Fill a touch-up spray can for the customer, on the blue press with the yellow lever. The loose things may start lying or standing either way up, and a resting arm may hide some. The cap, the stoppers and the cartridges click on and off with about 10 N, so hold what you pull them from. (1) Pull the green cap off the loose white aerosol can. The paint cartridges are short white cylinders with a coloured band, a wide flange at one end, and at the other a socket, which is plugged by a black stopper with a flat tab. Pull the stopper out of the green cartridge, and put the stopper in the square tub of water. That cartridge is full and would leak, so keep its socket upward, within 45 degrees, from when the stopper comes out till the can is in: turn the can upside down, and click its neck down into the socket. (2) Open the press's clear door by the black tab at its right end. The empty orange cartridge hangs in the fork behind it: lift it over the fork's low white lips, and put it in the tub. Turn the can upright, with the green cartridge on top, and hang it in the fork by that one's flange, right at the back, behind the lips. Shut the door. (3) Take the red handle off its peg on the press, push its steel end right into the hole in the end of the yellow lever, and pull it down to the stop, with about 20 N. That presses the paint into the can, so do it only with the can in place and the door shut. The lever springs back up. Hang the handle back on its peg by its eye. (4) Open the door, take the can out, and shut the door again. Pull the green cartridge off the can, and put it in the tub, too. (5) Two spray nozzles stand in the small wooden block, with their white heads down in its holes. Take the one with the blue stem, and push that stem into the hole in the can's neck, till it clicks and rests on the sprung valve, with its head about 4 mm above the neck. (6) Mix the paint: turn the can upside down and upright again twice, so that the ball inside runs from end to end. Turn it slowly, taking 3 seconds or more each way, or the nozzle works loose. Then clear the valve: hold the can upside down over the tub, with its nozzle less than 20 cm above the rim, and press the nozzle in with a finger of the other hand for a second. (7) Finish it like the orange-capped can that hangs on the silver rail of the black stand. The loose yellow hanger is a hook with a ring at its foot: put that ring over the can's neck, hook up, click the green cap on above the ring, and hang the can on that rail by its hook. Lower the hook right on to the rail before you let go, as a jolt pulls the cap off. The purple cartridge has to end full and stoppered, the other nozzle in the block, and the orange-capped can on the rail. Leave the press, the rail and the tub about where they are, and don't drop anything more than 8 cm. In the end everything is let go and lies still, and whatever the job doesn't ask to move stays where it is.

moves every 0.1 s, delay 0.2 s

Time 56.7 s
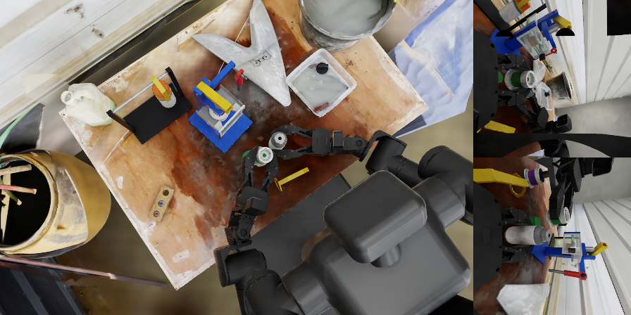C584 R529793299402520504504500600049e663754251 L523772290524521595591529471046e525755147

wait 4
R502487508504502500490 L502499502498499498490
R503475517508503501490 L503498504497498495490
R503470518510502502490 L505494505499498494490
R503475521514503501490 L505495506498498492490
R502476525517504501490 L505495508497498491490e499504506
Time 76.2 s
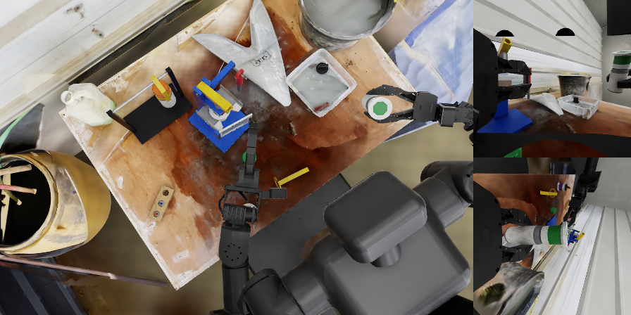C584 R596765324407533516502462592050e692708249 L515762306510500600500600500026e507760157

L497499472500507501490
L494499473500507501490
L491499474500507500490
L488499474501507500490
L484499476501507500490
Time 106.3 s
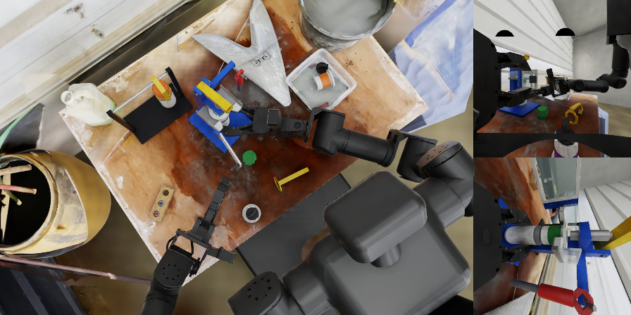C584 R485787317403521514514500599050e630766281 L497762268541500591500600500050e460696154

R500501500500500499516 L505499511
R500500500500500500514 L506497514
R501504500500500499507 L505496514
R507503499 L505497513
R513502499 L505497513501501500500
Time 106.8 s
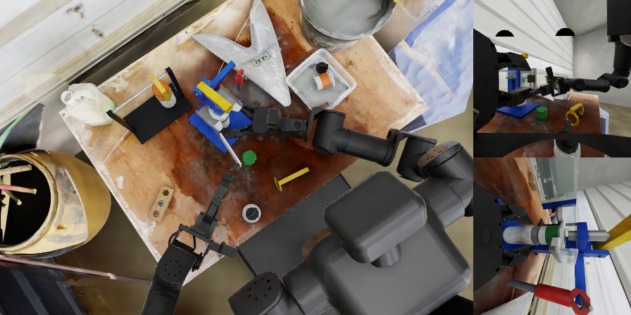C584 R484786317403521514514499599063e630765281 L498762271541501591500600499050e460699155

R524501497 L503497508501501500469
R532500496 L500498503500500500469
R536499496e536490500 L499499501500499500477
R537498497 L499498501500500500491
R525500499 L499498501500500500493
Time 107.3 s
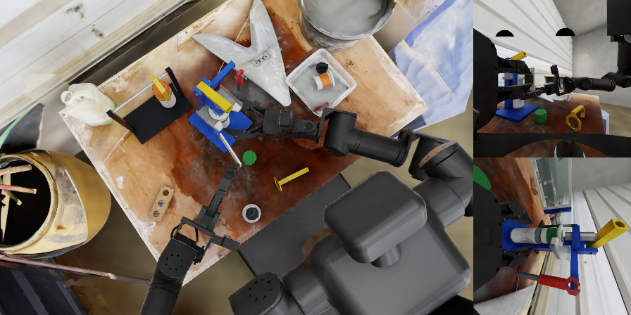C584 R494783316403521514514499599064e640763280 L500762276542500591500600500026e459702157

R523496504499499499480 L501498501501499500493
R527489510499498499480 L503498502501498500493
R531486514500498498485 L504498503
R520494509500499498494 L503498502
R514492513500498498500 L508498505500498500490
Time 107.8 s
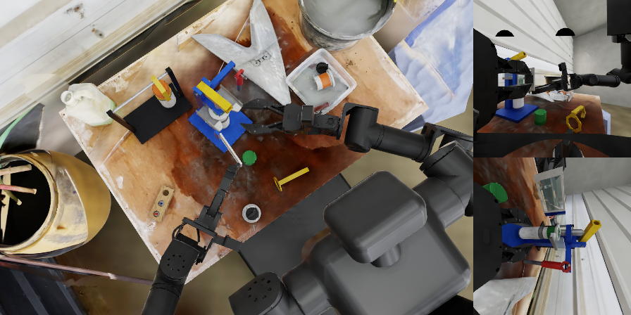C584 R507778317403521511511500599048e653757283 L501762276541500591500600500026e459702157

R515486519500496498500 L513498509500496500490
R517480528501496498500 L516498510501495499490
R511487520501497498500 L511498506501497499490
R507486522501497499500 L510498507500497500490
R507483525500496499500 L513499511500496500490
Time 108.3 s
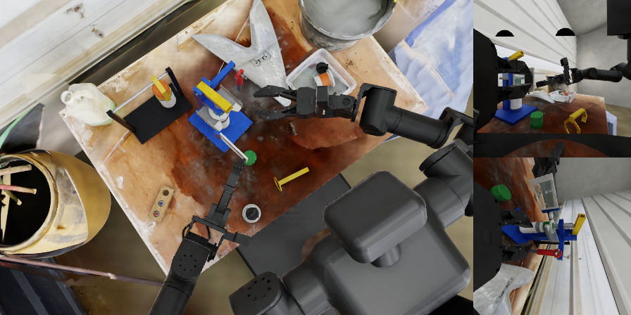C584 R515771324403523505505501600046e659751289 L505762279536500593500600500026e459704157

R508479533501496498500 L514498513500496499490
R506487523500497498500 L509498508
R491492520501498499500 L509498509501497500490
R477496519500497498500 L512499515501495500490
R475493519500497499500 L512499515500495499490
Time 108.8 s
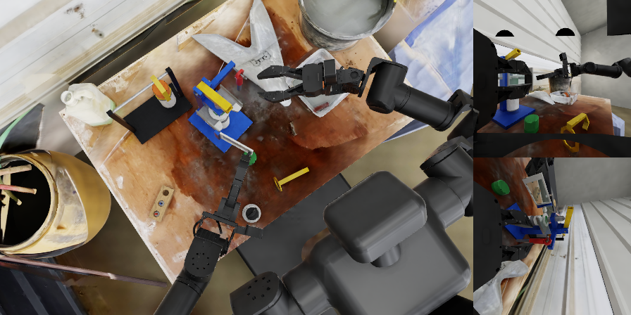C584 R517761335403524497497500600045e659747298 L510762284530500595500600500026e458709160

R486495511e482506507 L510498518500495500490
R496501504e493504499 L511498522500494500490
R500503501 L508499525500493499490
R502504502 L506499526500493499490
R501504502 L502499527501493500490
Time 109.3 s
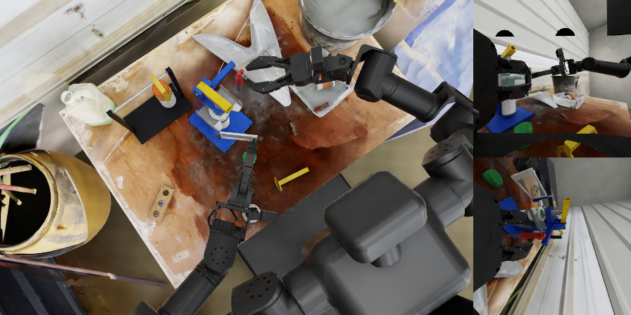C584 R509759340403525494493499600045e650749303 L514762293521501598499600500026e458720165

R501503501 L499498527501493500490
R501503500 L496499524500494499490
R501503500 L494499521500495499490e509520512
R501503500 L494499517500496500490e508516509
R501502500 L494499513501496500490
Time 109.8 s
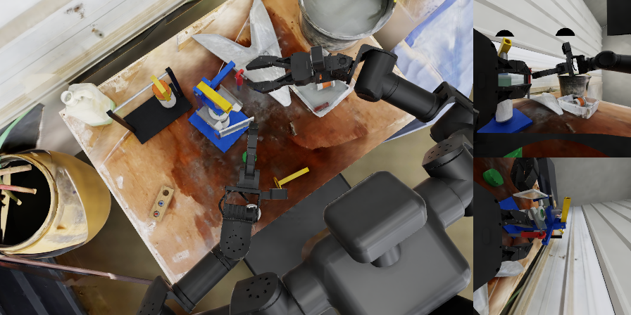C584 R509759341403525494494500600045e650749303 L514762308507500600500600500026e461735176

R501502501 L494499510501496500490
L495499508
L495499506500499500514
R500502501 L494499506500499500508
R500502501 L495499505500499500506
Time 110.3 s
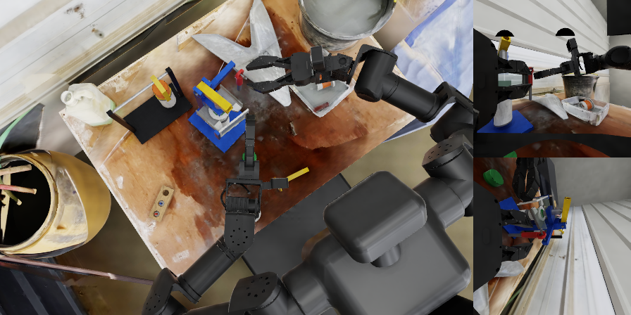C584 R509759341403525494494500600045e650749303 L512762313502500600500600500026e464740179

L495500505
L494500506
L495499504
L497498502
hold
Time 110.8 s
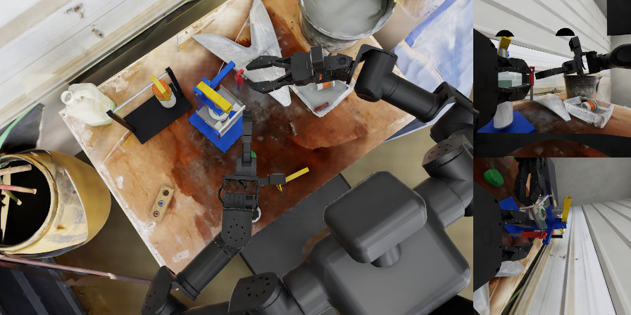C584 R510760341403525494494500600045e650749303 L510762316501500600500600500033e464740181

hold
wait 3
R490504498 L499499500500499500516
R479507498 L499499500500499501516
R476506497 L499499500500499501512
R478504499 L500500500500500500505
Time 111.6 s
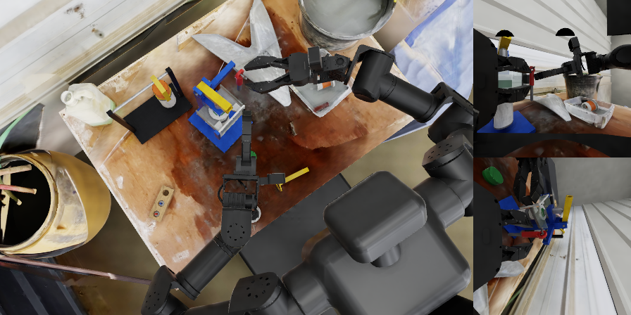C584 R507761341403525494494500600045e648750303 L509762316501500600500600500040e464740181

R487502499 L500501494
R496500500 L500501487
R500500501500500499460 L501501475500500499500
R500500501500500499460 L502501466500500498500
R500498500500500500465 L502503469
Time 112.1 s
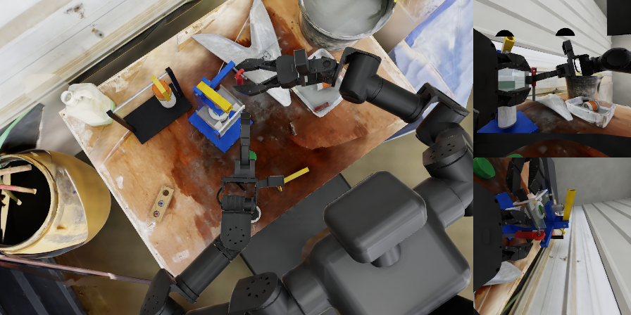C584 R500763340404526494494500600041e641752304 L508761312500499600499600501048e463738178

R500499500500500500481 L498503470499502492500
R500499500500500500481 L492502468500502487500
R500499500500500500481 L490501472500502490500
L491502478499502489500
L490501482499502488500
